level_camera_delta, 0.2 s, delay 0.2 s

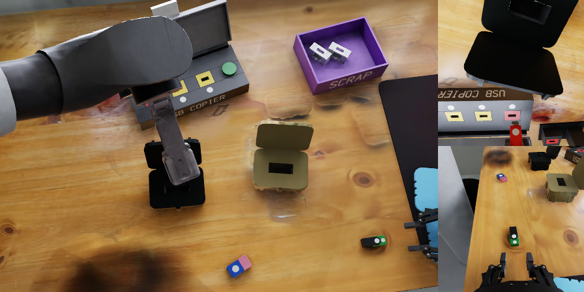R 321 783 143, -91 41 -3, -3 1 100, 30. L -124 716 385, -16 91 37, -92 0 -40, 18. Camera 812, 0 93 36, 100 0 0

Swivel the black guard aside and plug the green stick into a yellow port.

R500500500500500500501 L506505499500500500482
